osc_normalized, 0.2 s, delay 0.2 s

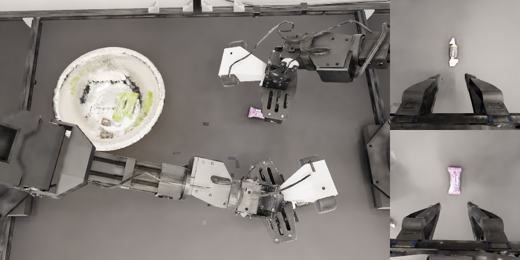R 135 -160 80, 0 -2 -100, 97 -23 1, 43. L -78 -167 63, 7 -49 -87, -97 -22 5, 39. Camera -167 4 787, 33 1 -95, -2 -100 -2

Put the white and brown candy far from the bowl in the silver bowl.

[0.000, 0.000, 0.000, 0.000, 0.000, 0.000, -0.45, 0.002, -0.097, -0.131, 0.011, 0.005, -0.019, -0.30]
